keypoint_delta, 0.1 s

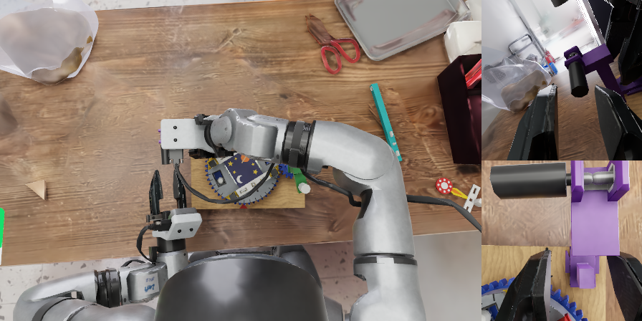R -94 620 197, -53 83 17, -4 -23 97, 42. L -133 594 120, -11 -9 99, 86 50 14, 29. Camera 737, 0 97 24, 100 0 0

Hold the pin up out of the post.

R492501503497497509496496500 L501509496504499500495497498
